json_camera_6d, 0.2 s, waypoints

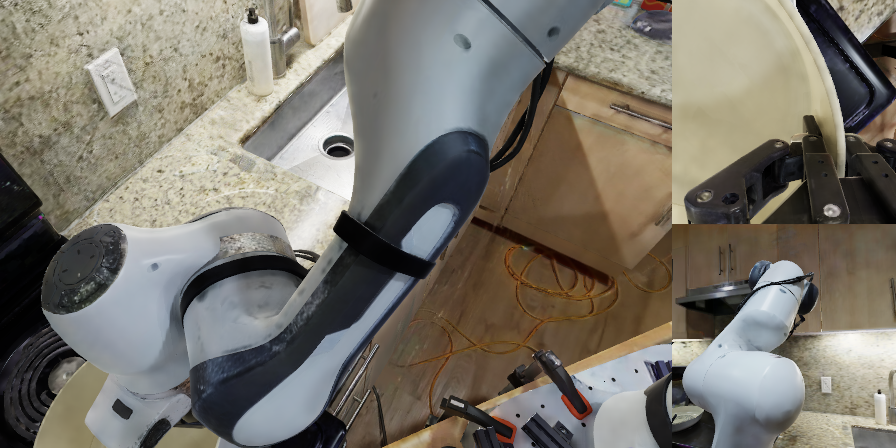R -121 237 599, 14 60 79, 97 -26 2, 6. Camera 939, 0 -60 -80
{"arm": {"position": [-0.121, 0.237, 0.599], "rotation": [-0.214, -0.758, 0.615, 0.966, -0.258, 0.019], "gripper": 0.006}}

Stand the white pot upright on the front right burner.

{"arm": {"position": [-0.100, 0.231, 0.597], "rotation": [-0.232, -0.786, 0.572, 0.973, -0.186, 0.139], "gripper": 0.000}}
